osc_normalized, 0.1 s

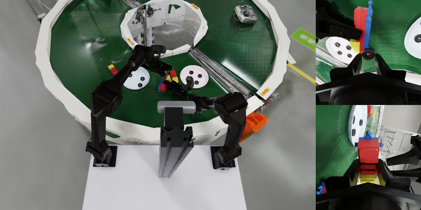R 382 -7 106, 66 72 -21, -1 28 96, 31. L 424 13 151, 27 -34 -90, 30 92 -26, 27. Camera -191 30 936, 47 0 -88, 3 -100 1

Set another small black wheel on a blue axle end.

[0.000, 0.000, 0.000, 0.000, 0.000, 0.000, 0.65, 0.002, 0.001, -0.001, 0.000, 0.000, 0.000, 0.62]
